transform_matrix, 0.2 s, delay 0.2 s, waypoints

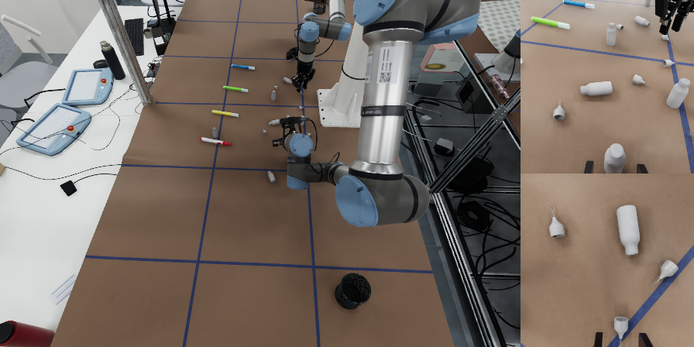R 213 -98 39, 0 0 -100, -78 -63 0, 40. L 301 253 37, 11 -70 -71, -99 -16 0, 47. Camera 383 1114 1006, 2 -57 -82, -100 -3 0
right matrix: 0.629 -0.777 0.001 0.213 -0.777 -0.629 -0.004 -0.098 0.003 0.002 -1.000 0.039; gripper: 0.040
left matrix: 0.117 -0.987 0.111 0.301 -0.697 -0.161 -0.698 0.253 0.707 0.004 -0.707 0.037; gripper: 0.047

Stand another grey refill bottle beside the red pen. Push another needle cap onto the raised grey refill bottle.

right matrix: 0.624 -0.781 0.001 0.214 -0.781 -0.624 0.003 -0.100 -0.002 -0.003 -1.000 0.017
left matrix: 0.113 -0.987 0.114 0.304 -0.697 -0.161 -0.699 0.237 0.708 -0.001 -0.706 0.021
